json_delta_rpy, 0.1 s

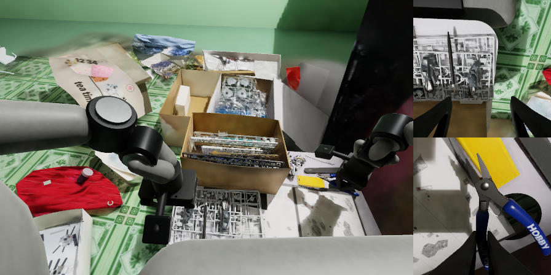R 379 -349 66, 0 0 -100, 72 -70 0, 11. L 275 134 183, 0 1 -100, 8 100 1, 60. Base. Camera 66 61 615, 69 -1 -72, -2 -100 -1

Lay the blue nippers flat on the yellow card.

{"right": {"position": {"x": 9.2, "y": 10.9, "z": -3.9}, "rotation": {"roll": 0.2, "pitch": -0.4, "yaw": -0.6}, "grip": 0.04}}
